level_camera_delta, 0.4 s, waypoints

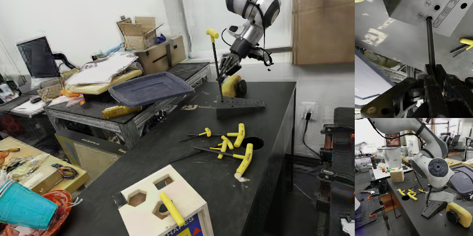R 108 319 862, -69 70 -17, 25 0 -97, 10. Camera 463, -11 47 88, 98 22 0

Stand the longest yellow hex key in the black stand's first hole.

R498508498500500500490
